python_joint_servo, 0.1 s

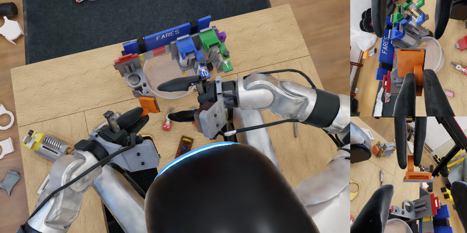R joints -37 -59 29 -26 11 -4 27, 257 -12 440, 34 88 -32, 71 -2 70, 61. L joints -31 81 -21 -34 -16 5 -29, 257 52 424, 44 -77 -46, -72 1 -70, 9. Camera 118 34 942, 21 -9 -97, -38 -92 0
right.servo_j([-0.650, -1.037, 0.508, -0.457, 0.198, -0.065, 0.480])
right.gripper.move(0.061)
left.servo_j([-0.535, 1.418, -0.369, -0.596, -0.280, 0.079, -0.509])
left.gripper.move(0.009)

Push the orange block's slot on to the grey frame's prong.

right.gripper.move(0.059)
left.servo_j([-0.522, 1.424, -0.363, -0.594, -0.275, 0.068, -0.503])
left.gripper.move(0.000)
